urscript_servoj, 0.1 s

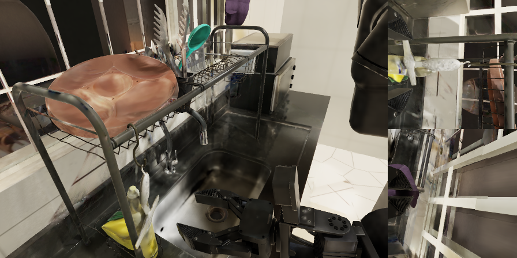R joints 8 -148 -30 -71 -151 70 -8, 531 -273 704, 59 13 -80, 19 -98 -1, 9. L joints 64 19 38 -119 45 -17 -14, 267 525 294, 98 14 -16, 14 -99 0, 75. Camera 80 769 666, 48 -72 -51, -84 -54 -4
servoj([0.1415, -2.5867, -0.5231, -1.2377, -2.6430, 1.2207, -0.1342]) # right
rq_move(232) # right
servoj([1.1138, 0.3365, 0.6637, -2.0711, 0.7900, -0.2987, -0.2414]) # left
rq_move(69) # left

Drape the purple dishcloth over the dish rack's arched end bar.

servoj([0.1156, -2.6259, -0.5190, -1.2082, -2.6689, 1.2317, -0.1315]) # right
rq_move(255) # right
rq_move(67) # left
